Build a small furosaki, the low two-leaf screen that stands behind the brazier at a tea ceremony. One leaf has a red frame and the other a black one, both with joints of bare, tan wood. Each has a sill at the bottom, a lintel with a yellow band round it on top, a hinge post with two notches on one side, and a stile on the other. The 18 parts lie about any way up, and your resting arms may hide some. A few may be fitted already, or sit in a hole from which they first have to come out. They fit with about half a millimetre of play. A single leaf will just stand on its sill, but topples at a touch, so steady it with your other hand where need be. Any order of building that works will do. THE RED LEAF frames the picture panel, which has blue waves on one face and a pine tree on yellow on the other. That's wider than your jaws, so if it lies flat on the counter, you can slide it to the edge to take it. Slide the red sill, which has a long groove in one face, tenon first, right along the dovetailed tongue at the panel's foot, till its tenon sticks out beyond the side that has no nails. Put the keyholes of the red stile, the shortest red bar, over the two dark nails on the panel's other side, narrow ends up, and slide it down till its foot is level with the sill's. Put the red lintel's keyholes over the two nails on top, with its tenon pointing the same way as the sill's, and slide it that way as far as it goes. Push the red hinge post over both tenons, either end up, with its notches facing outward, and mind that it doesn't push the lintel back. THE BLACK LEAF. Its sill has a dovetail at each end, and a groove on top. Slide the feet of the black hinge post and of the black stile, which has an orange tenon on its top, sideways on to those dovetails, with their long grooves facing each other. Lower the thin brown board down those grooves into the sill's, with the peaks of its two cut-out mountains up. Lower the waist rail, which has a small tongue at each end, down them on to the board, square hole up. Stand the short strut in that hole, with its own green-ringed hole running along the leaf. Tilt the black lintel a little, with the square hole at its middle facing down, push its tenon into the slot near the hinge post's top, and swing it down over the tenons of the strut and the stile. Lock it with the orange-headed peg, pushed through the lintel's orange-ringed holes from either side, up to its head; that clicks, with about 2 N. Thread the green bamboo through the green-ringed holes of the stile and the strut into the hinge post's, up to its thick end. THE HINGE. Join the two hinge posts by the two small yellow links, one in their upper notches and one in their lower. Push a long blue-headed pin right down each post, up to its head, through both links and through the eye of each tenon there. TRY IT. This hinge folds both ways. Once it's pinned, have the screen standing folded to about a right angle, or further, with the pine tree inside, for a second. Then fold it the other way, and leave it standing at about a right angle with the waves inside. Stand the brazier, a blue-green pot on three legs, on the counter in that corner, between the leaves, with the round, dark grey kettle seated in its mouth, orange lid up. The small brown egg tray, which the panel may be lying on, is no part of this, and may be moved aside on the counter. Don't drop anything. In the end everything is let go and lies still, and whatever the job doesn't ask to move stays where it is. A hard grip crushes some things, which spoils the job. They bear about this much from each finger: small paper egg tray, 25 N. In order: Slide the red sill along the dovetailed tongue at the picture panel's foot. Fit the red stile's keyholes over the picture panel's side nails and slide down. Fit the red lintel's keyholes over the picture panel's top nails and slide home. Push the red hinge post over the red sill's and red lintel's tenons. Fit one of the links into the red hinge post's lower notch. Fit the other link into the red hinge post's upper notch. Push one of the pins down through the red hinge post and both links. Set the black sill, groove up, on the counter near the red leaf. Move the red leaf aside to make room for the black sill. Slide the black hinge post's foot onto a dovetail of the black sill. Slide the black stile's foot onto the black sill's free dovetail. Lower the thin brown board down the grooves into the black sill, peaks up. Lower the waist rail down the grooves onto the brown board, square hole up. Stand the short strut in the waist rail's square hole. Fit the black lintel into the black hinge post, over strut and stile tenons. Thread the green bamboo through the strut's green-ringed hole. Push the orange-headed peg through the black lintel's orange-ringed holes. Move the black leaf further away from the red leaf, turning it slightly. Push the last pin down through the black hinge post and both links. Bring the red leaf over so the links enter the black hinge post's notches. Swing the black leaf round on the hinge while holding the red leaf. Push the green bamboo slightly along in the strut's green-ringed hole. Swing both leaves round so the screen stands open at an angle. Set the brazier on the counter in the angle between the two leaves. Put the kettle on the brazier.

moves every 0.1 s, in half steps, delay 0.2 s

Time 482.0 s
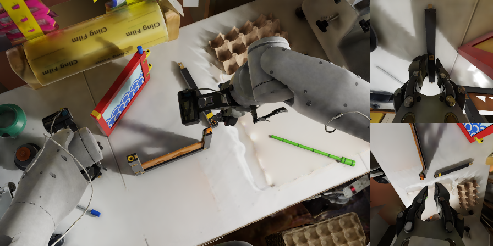C572 R524720332464593504492492599015e609655283 L438766317486596523587501549017e438655242

R578504525497540542500e601568442
R546506512497528534500e571564456
R521506505497516522500e540544476
R506502499498506510500e517520489
